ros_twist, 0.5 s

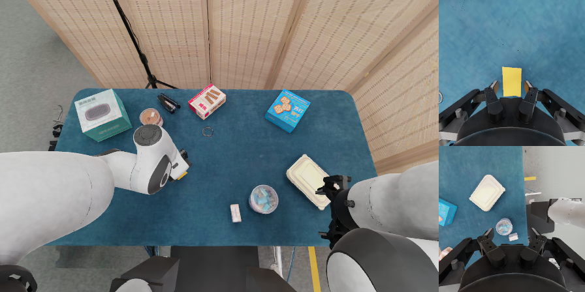R 329 -247 310, -2 1 -100, -100 2 2, 85. L 466 192 27, -1 0 -100, -78 63 1, 62. Camera 293 -1 767, 37 3 -93, 10 -99 1

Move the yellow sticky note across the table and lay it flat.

right_twist: {linear: {x: 0.000, y: 0.000, z: 0.000}, angular: {x: 0.00, y: 0.00, z: 0.00}}
right_gripper: {position: 0.085}
left_twist: {linear: {x: 0.000, y: 0.000, z: -0.021}, angular: {x: 0.00, y: 0.00, z: 0.00}}
left_gripper: {position: 0.062}
